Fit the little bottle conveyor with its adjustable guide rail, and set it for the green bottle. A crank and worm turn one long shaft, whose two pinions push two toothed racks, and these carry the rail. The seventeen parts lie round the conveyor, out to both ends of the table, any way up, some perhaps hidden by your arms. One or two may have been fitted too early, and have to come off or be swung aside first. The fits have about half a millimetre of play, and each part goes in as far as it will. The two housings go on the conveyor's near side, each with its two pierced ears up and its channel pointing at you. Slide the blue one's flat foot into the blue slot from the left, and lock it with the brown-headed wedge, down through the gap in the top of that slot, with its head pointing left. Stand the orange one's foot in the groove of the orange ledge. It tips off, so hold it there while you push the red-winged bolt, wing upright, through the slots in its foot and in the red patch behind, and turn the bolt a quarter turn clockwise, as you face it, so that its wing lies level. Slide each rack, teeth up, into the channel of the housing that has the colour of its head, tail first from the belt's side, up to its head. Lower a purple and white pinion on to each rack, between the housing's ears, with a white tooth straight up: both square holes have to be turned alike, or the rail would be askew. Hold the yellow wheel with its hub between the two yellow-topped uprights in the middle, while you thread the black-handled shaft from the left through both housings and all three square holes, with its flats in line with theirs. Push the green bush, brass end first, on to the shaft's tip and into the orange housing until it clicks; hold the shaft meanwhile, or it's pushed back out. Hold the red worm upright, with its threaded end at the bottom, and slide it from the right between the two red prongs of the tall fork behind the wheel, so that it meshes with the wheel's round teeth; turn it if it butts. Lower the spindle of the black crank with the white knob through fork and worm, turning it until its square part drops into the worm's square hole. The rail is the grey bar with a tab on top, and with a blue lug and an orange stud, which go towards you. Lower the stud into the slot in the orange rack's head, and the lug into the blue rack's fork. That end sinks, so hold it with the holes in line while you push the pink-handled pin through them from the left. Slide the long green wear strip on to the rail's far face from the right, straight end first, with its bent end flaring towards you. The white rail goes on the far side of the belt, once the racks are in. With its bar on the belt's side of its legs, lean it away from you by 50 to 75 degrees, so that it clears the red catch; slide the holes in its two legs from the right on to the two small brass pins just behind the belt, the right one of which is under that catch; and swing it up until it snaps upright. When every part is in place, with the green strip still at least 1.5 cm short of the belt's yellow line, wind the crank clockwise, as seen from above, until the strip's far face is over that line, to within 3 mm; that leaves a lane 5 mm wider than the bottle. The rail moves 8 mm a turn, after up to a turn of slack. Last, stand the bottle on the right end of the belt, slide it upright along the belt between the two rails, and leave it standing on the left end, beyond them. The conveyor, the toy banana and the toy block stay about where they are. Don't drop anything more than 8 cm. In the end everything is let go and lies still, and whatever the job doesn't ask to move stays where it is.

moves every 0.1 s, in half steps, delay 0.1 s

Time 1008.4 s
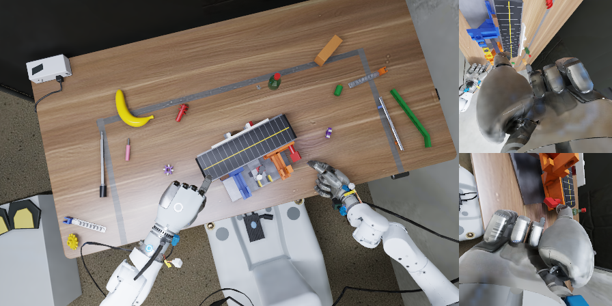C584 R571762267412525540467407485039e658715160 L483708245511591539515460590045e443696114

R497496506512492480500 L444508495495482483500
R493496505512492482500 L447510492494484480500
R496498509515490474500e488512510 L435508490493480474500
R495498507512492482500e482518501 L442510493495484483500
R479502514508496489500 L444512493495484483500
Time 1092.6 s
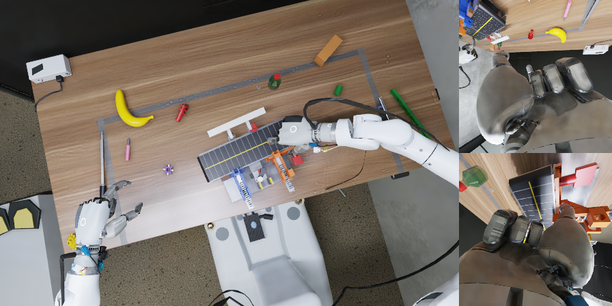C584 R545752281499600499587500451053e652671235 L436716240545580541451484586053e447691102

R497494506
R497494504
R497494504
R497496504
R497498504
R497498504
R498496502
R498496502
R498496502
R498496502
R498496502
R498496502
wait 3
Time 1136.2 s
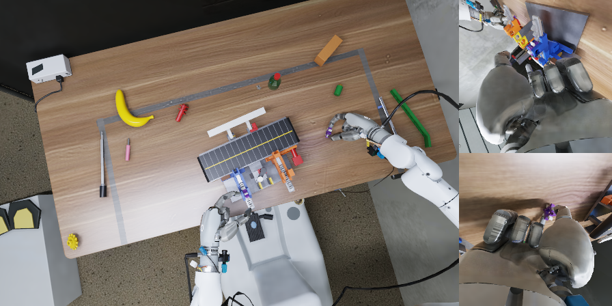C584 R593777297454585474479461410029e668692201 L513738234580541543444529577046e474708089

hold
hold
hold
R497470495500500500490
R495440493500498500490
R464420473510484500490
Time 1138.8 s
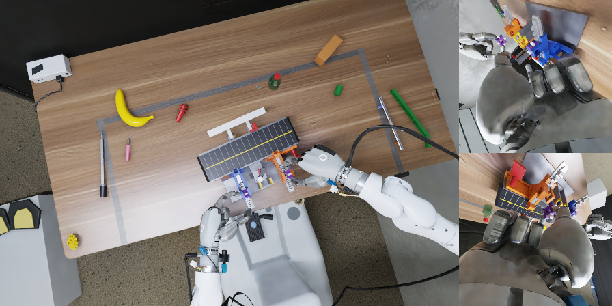C584 R549736257467593485545502411027e671692192 L513738234580541543444529577046e474708089

R498514500e495516493
R498508500e495516493
hold
hold
hold
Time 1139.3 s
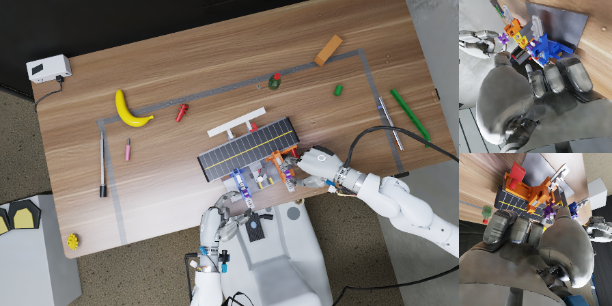C584 R548739257466593485545502411027e670694191 L513738234580541543444529577046e474708089

hold
R502498502494496499490
R504500503487492495490
R504502509489494496490
R502500509
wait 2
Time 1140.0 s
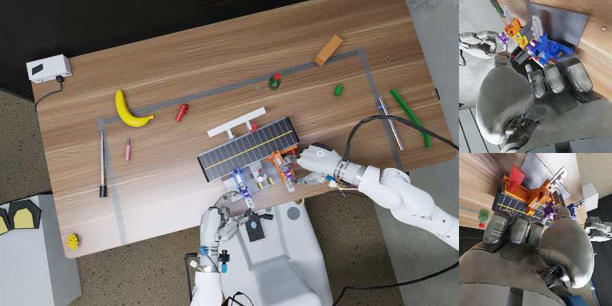C584 R549739258469592478548495413027e669694195 L513738234580541543444529577046e474708089

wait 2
R500506500498500500490
R500510500
R500512500
R500510500
R500506502
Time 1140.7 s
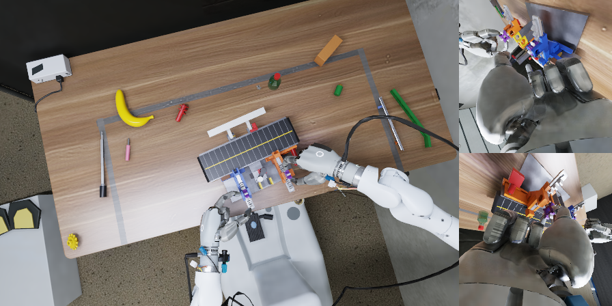C584 R549741257469592476548494413027e669694195 L513738234580541543444529577046e474708089

Re496510497
hold
hold
hold
hold
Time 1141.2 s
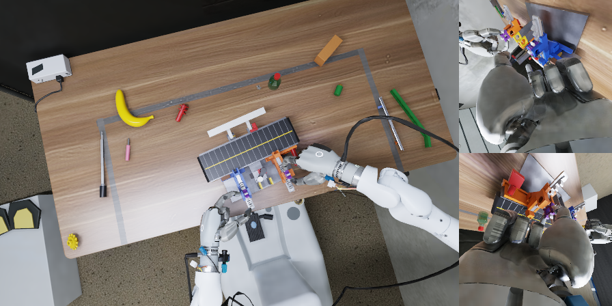C584 R549742258469592477548494413027e669695194 L513738234580541543444529577046e474708089

R500506502
R500516502
R500520500498500502490
R500518498
R500514500
R500516500
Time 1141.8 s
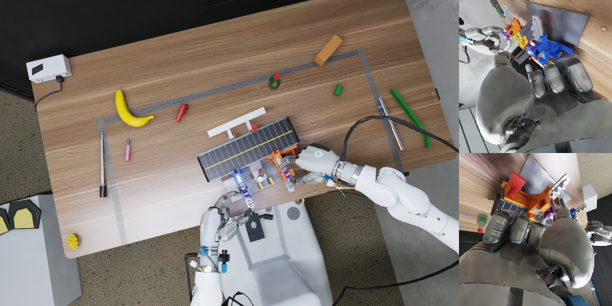C584 R549745258469592476549494413027e668696194 L513738234580541543444529577046e474708089

R500520498
R500524498
R503522496
R501512496
hold
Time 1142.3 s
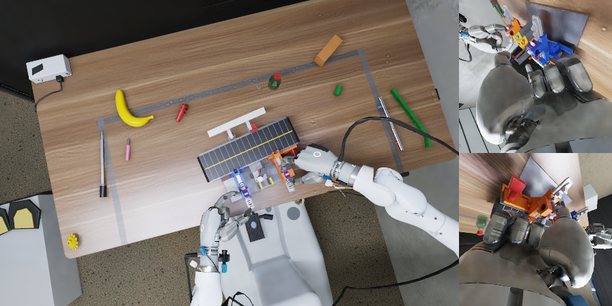C584 R549748258469592476549494413027e668697194 L513738234580541543444529577046e474708089

hold
R500502500500500500524
R500502500500500500524
R500500500500500500520
hold
hold
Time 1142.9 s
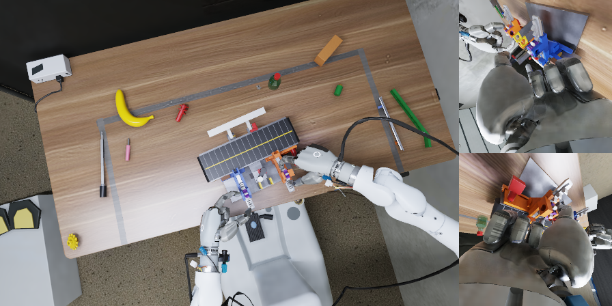C584 R549748258469592476549494413045e668697194 L513738234580541543444529577046e474708089

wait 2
R504488503
R509474506
R516456511
R520444514
R513462509
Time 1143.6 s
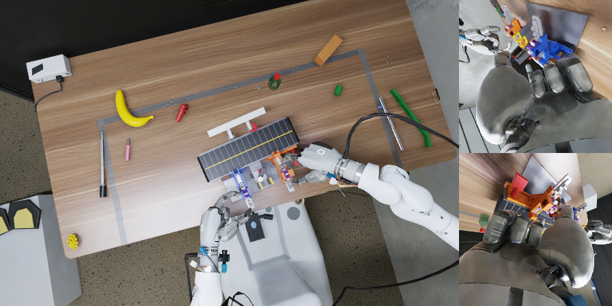C584 R551742259468592476548493413045e669695194 L513738234580541543444529577046e474708089

R504486503
R501502496
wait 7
L471506492497504507508
L444510485495508517508
L428514480494508523505
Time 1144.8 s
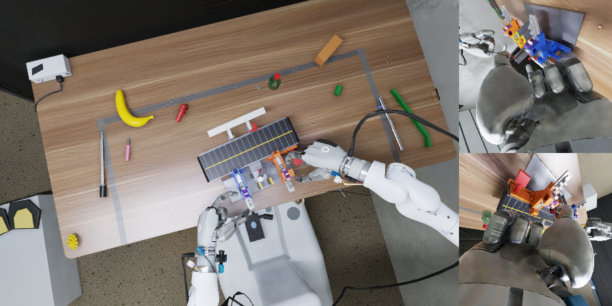C584 R552739260469592476549494413045e670693194 L509738234580544541444528578051e473706089

L455516481493506515500
L455518481493504513509
L443518481493506517509
L428520480492506521505
L452516483493506515500
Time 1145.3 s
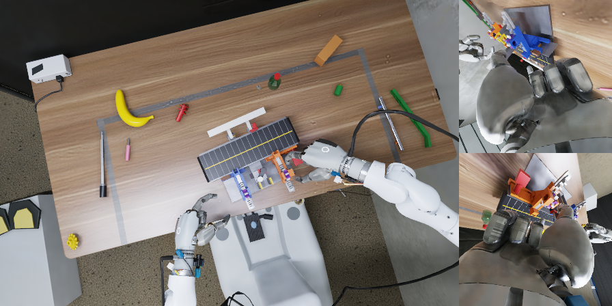C584 R552739260469592476549494413045e670693194 L494741230573558535444523580061e466699087

L452516483493504515509
L441516481492506519509
L426518480492506521505
L450516484495504515500
L450516484495504515509
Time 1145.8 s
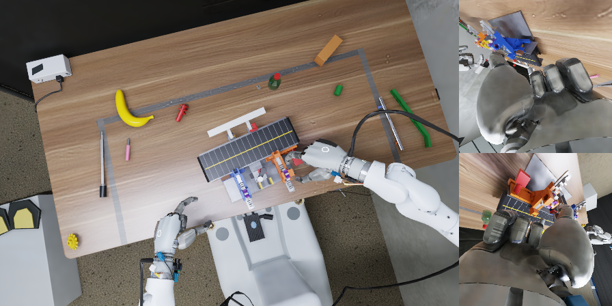C584 R552739260469592476549494413045e670693194 L478745226564571528444518581069e461693087

L441514481493506517509
L426516482492506521505
L450514486495506515500
L448514486495504515500
L438516482492506519500
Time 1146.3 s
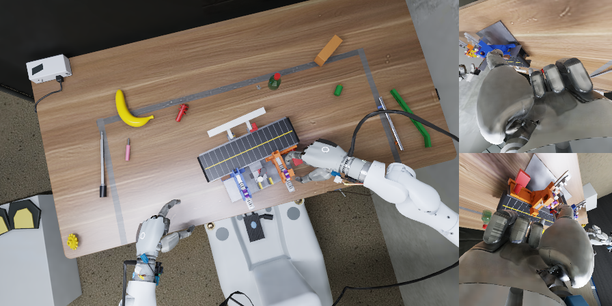C584 R552739260469592476549494413045e670693194 L466747223555580522446514583077e458689087

L426516480492506521500
L450512486495504515500
L448514486495504515500
L440514482492506519500
L424516481492506521500
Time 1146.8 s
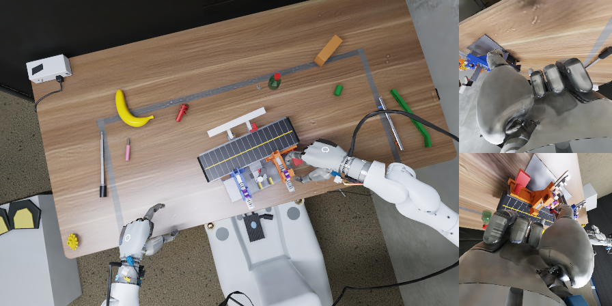C584 R552739260469592476549494413045e670693194 L450750218541590515448510585077e455686089

L448512486495504515500
L446512486495504515500
L440512484495506517500
L424514483492506521500
L447508490495504515500
